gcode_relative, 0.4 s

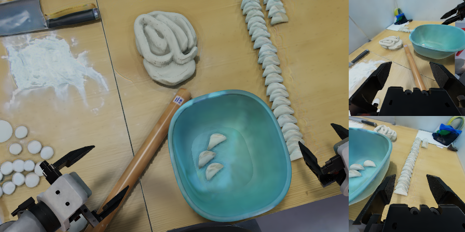R 165 -276 95, 86 14 -49, 23 -97 11, 63. L 198 96 141, 45 -78 -44, -89 -45 -11, 82. Camera 114 5 723, 24 -6 -97, -26 -97 0

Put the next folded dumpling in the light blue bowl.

T1 G91 G1 X-25.8 Y17.1 Z-46.0 A4.2 B7.7 C-8.2 S63.8
